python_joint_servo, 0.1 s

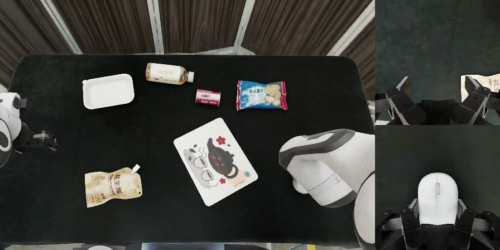R joints 1 12 -20 -162 31 172 -80, 312 -405 20, 0 0 -100, -25 -97 0, 58. L joints 23 -16 6 -158 3 142 -27, 331 433 166, -1 0 -100, 15 -99 0, 85. Camera 149 -7 872, 37 1 -93, 5 -100 1
right.servo_j([0.022, 0.206, -0.346, -2.832, 0.542, 3.007, -1.390])
right.gripper.move(0.058)
left.servo_j([0.397, -0.275, 0.113, -2.762, 0.053, 2.481, -0.469])
left.gripper.move(0.085)

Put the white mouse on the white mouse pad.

right.servo_j([0.088, 0.169, -0.434, -2.847, 0.452, 2.984, -1.323])
right.gripper.move(0.018)
